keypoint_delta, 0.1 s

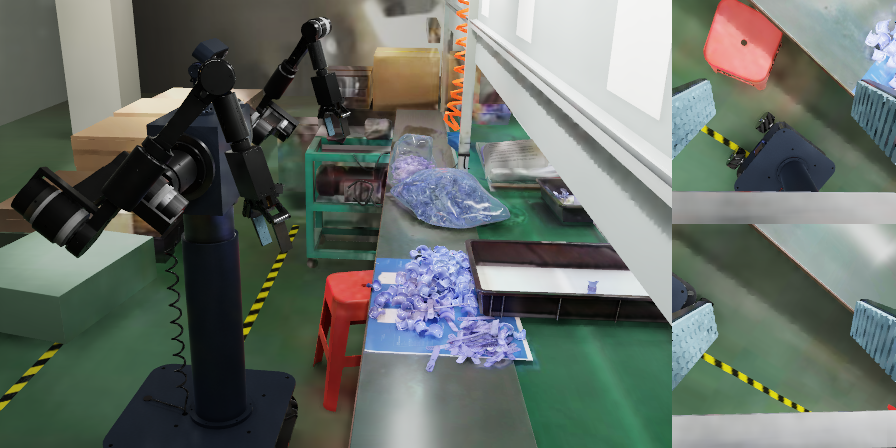R -116 518 1285, 30 95 -5, 49 -20 -85, 84. L 11 523 2273, 27 96 -5, 52 -18 -83, 84. Base. Camera 856, 0 34 94, 100 0 0

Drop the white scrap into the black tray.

R500500500500500500500500500 B510501500
